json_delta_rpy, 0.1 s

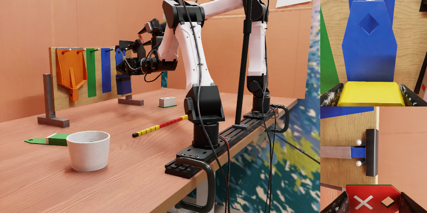R 504 -190 306, 87 32 -37, 39 2 92, 50. L 500 -47 190, 99 4 -9, 3 -100 -1, 52. Camera -320 965 277, 53 -83 -19, -84 -54 0

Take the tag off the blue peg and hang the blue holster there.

{"right": {"grip": 0.40}, "left": {"position": {"x": 1.5, "y": 0.1, "z": 0.6}, "grip": 0.11}}
